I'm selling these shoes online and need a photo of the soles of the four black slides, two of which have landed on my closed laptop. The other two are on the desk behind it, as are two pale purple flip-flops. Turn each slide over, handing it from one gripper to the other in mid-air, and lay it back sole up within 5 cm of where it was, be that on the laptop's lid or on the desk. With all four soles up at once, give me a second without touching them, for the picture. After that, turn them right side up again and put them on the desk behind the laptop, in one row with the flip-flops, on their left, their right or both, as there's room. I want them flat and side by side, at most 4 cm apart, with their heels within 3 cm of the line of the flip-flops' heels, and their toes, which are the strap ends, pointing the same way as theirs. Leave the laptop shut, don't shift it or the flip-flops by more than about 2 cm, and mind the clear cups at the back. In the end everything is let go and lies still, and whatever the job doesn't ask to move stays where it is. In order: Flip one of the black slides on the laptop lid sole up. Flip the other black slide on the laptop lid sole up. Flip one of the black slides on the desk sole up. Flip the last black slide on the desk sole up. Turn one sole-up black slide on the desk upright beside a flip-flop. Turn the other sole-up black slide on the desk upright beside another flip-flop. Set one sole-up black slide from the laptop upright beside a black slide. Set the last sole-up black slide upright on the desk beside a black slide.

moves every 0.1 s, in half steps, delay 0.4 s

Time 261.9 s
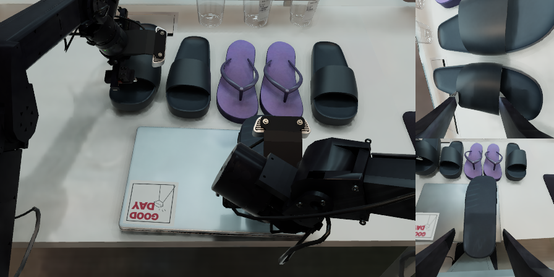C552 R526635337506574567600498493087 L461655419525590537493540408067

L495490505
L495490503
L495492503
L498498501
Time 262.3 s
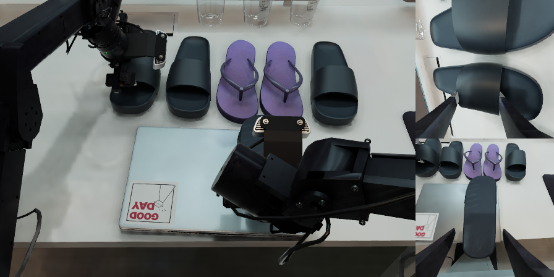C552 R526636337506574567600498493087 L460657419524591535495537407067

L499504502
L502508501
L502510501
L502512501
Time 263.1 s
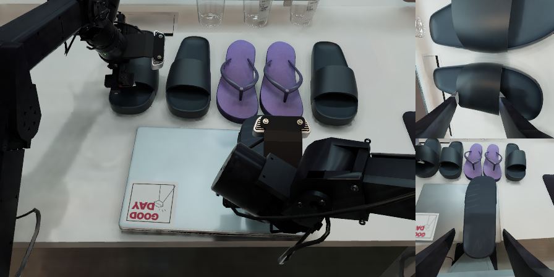C552 R526635337506574567600498493087 L460658419524590535496537407067

L502508499499502498518
L502514486492502500500
L502516484492502500500
L500514485494502500500
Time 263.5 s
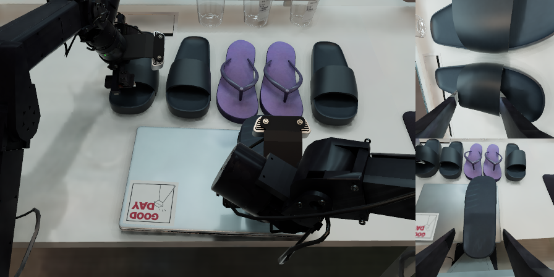C552 R526635337506574567600498493087 L460658420524590536496538408069

L501514490494500500500
L501512490494500500500
L500510492
L500508494
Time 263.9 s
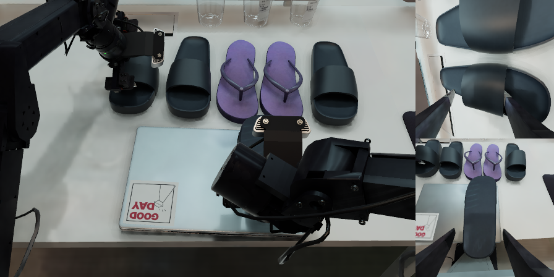C552 R526635337506574567600498493087 L460657421525589539497541409086

L499508496
L499508496
L499506496
L499506498
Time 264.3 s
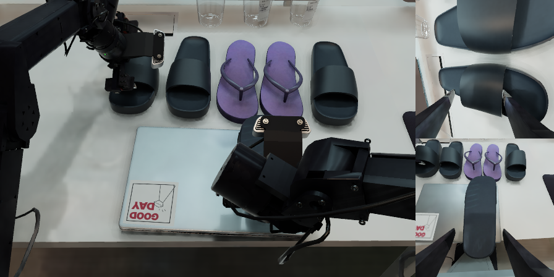C552 R526635337506574567600498493087 L460657421526589538497540408086

L499504498
R502500501 L494492490
R501498502498500501500 L493480481497500503500
L489458472
L485436471
R497502495 L493418475508502500500
R497502495 L502402484519506499500
R499502498 L510404488523508498500
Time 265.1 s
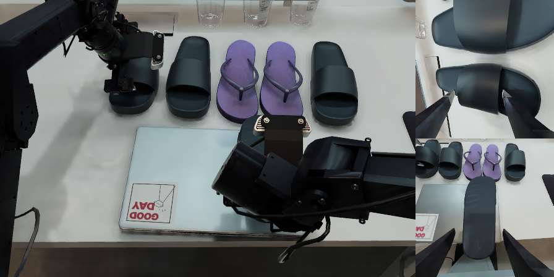C552 R526635337506574567600498492087 L460657418526590534496536407087

L521412485525510499500
L529416479529512500500
L532418484532512499500
L535416487534512499500
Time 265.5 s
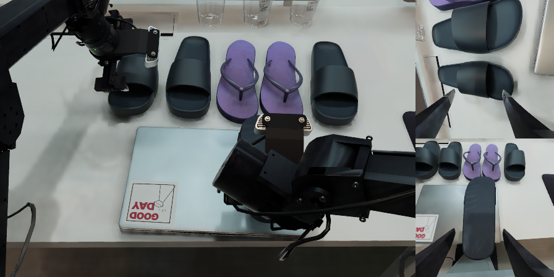C552 R526635337506575566600499492087 L459647409525592531494534406087

L535418485532512499500
L537422486532512499500
L540422484532512499500
L540420482532510497500
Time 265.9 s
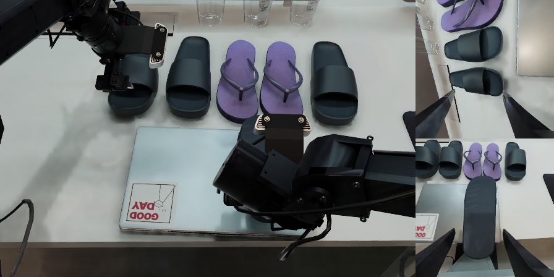C552 R526635337506575566600499493087 L465637401528589536486541410087

L540422482532510497500
L540420482532510497500
L542420483532510497500
L542422483530510496500
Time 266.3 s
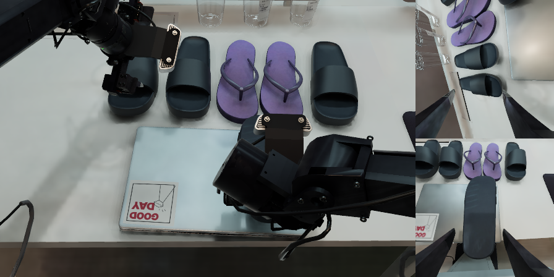C552 R526635337506575566600499493087 L472629394532585542478549416087

L541422480530510496500
L539422480530510496500
L536424483531508494500
L526436497526504495500
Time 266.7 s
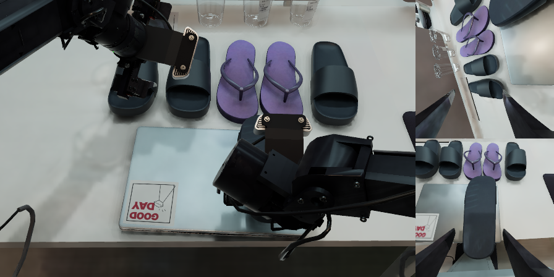C552 R526635337506575566600499493087 L479621387535581547472557423087

L518440501524504494500
L516442502524506494500
L518440501525506493500
L515444504525504493500
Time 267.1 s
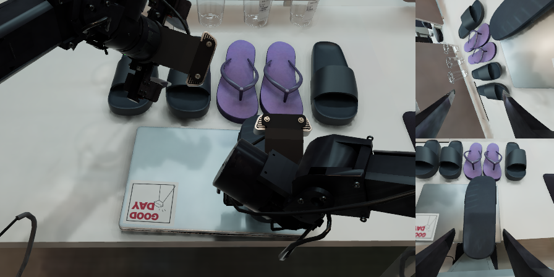C552 R526635337506575566600499493087 L487613379539576552464564432087

L513448506523502494500
L509450511521500493500
L509450511521502491500
L510450509521502491500
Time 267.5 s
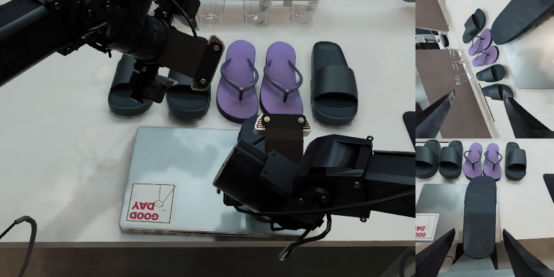C552 R526635337506575566600499493087 L491609376542573554461568438087

L510448507523504492500
L510450509523504492500
L504454514519500493500
L504456516517498492500
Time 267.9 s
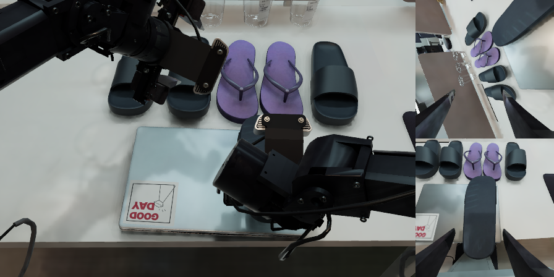C552 R526635337506575566600499493087 L492607375543571555459570442087

L502458515515498492500
L502458515515498492500
L502458515515498492500
L502458515515498492500
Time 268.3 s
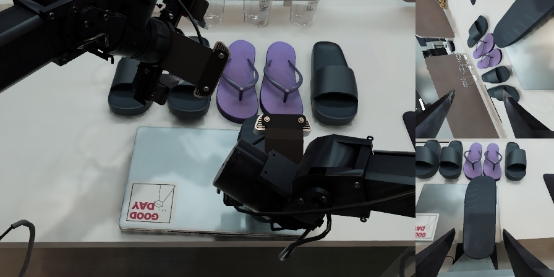C552 R526635337506575566600499493087 L493606374545569556457572446087

L501466513512498493500
L499478510507498496500
L500490506
L499496502
hold
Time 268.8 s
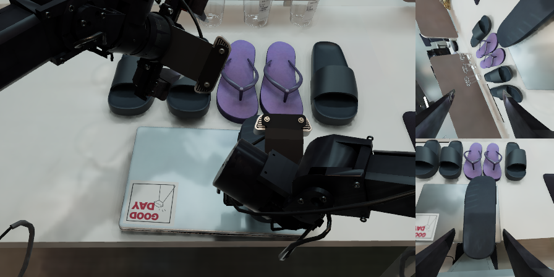C552 R526635337506575566600499493087 L494603375546566559459575449087

hold
hold
hold
R498520506502500501500
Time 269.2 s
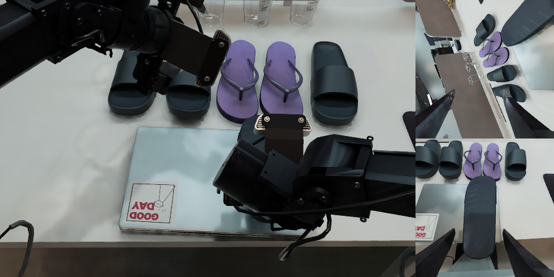C552 R526635337506575566600499493087 L494601376547564561460577450087

R498540514506502502500
R497556518506502502500
R496560520
R497544518
R496526513
R495512509
R498510506
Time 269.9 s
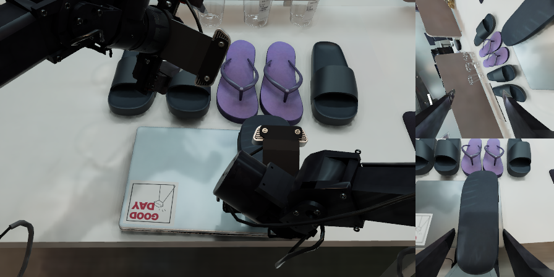C552 R526644339506574567600499493087 L494601376547564561460577450087

R499506504502500501460
R501502502500500500460
R499500502500500500460
R500500500500500500460
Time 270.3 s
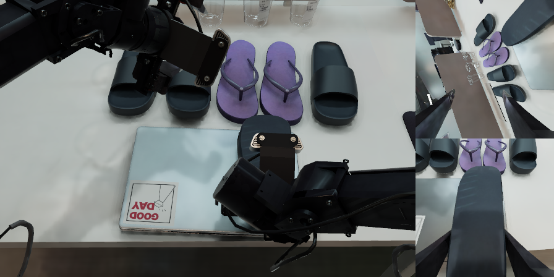C552 R525649341505573568600500492087 L494601376547564561460577450087

R500500500500500500460
R500500500500500500460
R500480500 L502500501506506500500
R500458500 L502500501515512500500
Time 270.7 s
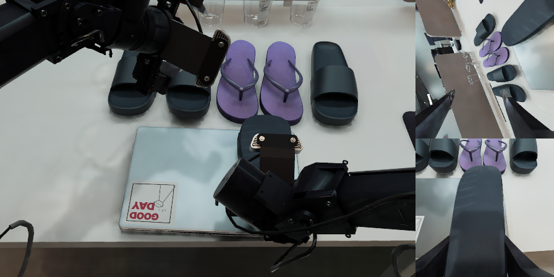C552 R526649341505573568600500492071 L494601376547564561460577450087

R501440504498500508490 L504496501523520500500
R502432509498502516490 L504492501529524500500
R503434513491502524490 L506492502534528499500
R500438515487500530490 L508492502535528500500
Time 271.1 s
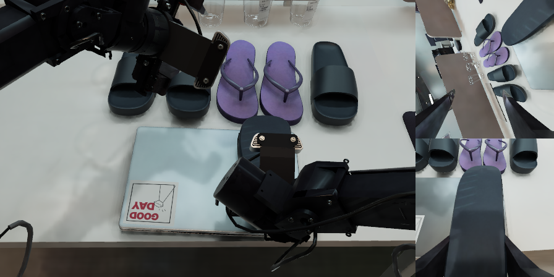C552 R526648340505574567600500493071 L494601376548563562459578453087

R497438518484498533490 L508490502535528500500
R495438519484498535490 L508488500535528502500
R494438521486498535490 L509488498533530501500
R494440521486498535490 L509490498533530501500
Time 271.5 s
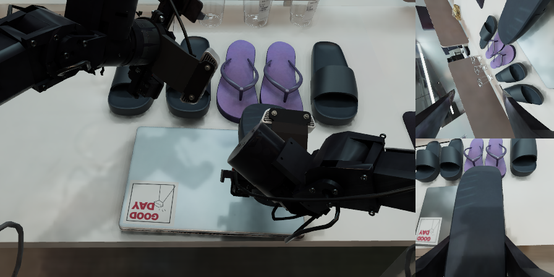C552 R526637342496578563599512492071 L493602376556552564453584473087

R493438523485496537490 L507490498534530499500
R492436523485496539490 L507490498535530500500
R492436523485496539490 L507490498535530500500
R489436524485496537490 L507490498535528502500
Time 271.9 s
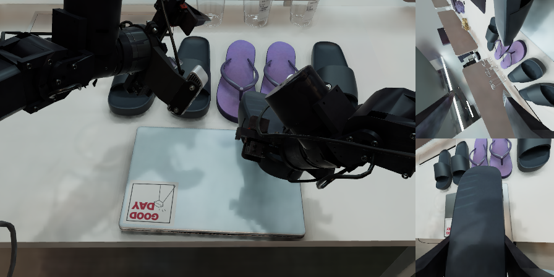C552 R526627346479582553594532488071 L494601377567540563450587498087

R489438526485496537490 L507494498535528502500
R489438526485496539490 L507498498533528501500
R489436524484496541490 L505498495533530501500
R488436521484494541490 L505498495533530501500
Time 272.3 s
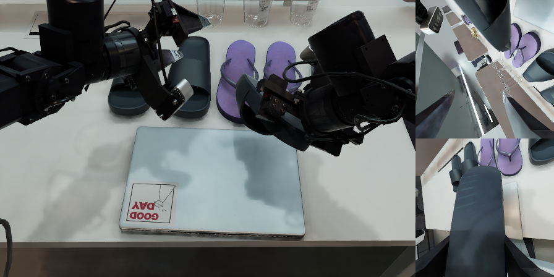C552 R526617350460580544584551482071 L495599377577527557452584524087

R488434521484494541490 L505498495533530501500
R488432521484494541490 L505500495532528503500
R488432521484494541490 L506500493534528503500
R487434517487494540490 L504498495530526502500
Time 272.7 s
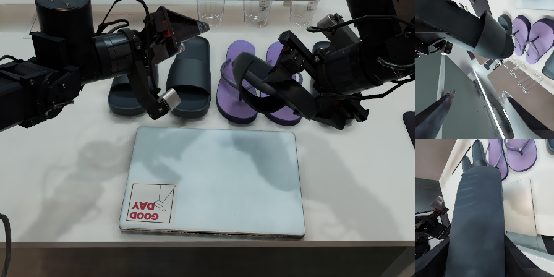C552 R527607356443574536570566475071 L495598377586517548458577549087

R487450509491494531490 L503496497523520500500
R488456505493494525490 L503494497519516499500
R490456506493496523490 L502496499516514501500
R488458505495494524490 L502498499516514501500
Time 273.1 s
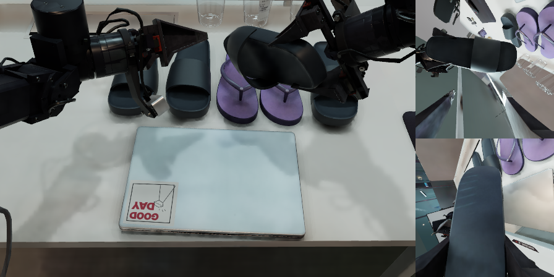C552 R527599361429564529556576468071 L496598377592510537466566567087

R491460504496494522490 L501500498515512500500
R489464501496494520490 L502500499510510501500
R491466502497494518490 L502498501510510501500
R490466499496494520490 L502500501510510501500
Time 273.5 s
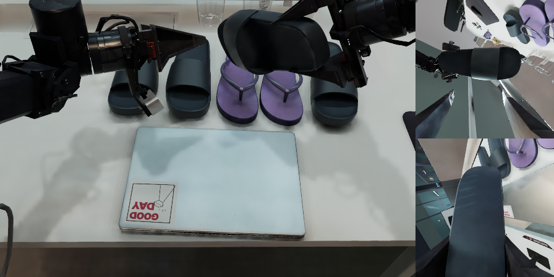C552 R526593364421556526545581462071 L497597377596506528474557578087

R492466500498494520490 L500502500510510501500
R490466499499494518490 L500500500508508500500
R490472499502494515490 L500500500506506500500
R490478497503494511490
